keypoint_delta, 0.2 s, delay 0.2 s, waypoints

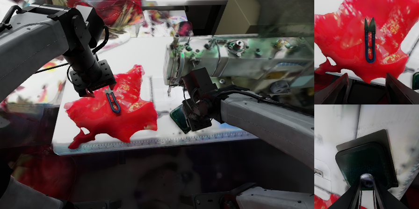R 137 520 242, -3 95 30, 30 29 -91, 19. L -161 418 283, 2 99 11, 90 -6 43, 58. Camera 564, 3 87 49, 100 -3 0

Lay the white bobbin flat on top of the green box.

R494508499500499501493495521 L499500501505499499497500495
